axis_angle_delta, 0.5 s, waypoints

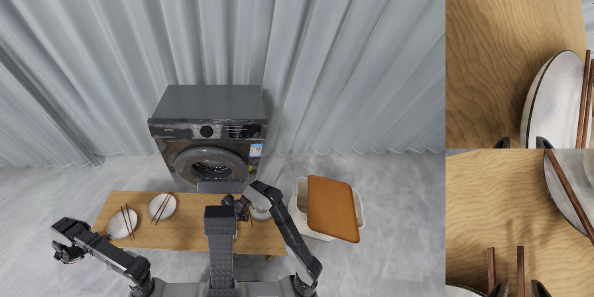R 276 -87 345, 17 -5 -98, -26 -97 0, 14. L 183 661 329, 59 -39 -71, 60 -38 71, 17. Camera -90 -29 1393, 66 2 -75, 0 -100 -3

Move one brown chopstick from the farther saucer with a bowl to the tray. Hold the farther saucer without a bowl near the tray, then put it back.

right position: 0.0 -0.1 -0.6; rotation: -0.14 0.87 -0.48 0.1; gripper: 0.0
left position: 0.4 -0.2 -0.2; rotation: 0.99 -0.16 0.05 0.4; gripper: 0.0
